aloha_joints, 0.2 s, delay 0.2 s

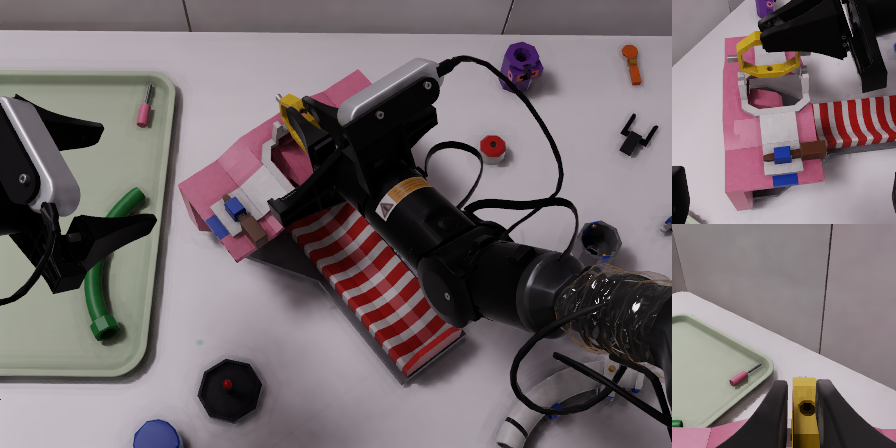R joints 43 108 -55 12 -34 -11, 391 35 202, 76 59 -25, 62 -79 1, 11. L joints 8 71 -48 -61 59 95, 287 178 277, 45 -70 -56, -85 -53 -1, 87. Camera -28 -8 864, 43 2 -90, 2 -100 -1
[0.148, 1.234, -0.832, -1.064, 1.035, 1.649, 0.87, 0.758, 1.892, -0.953, 0.209, -0.593, -0.195, 0.11]

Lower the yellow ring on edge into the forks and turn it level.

[0.148, 1.234, -0.832, -1.064, 1.035, 1.649, 0.87, 0.761, 1.920, -0.925, 0.200, -0.646, -0.184, 0.00]
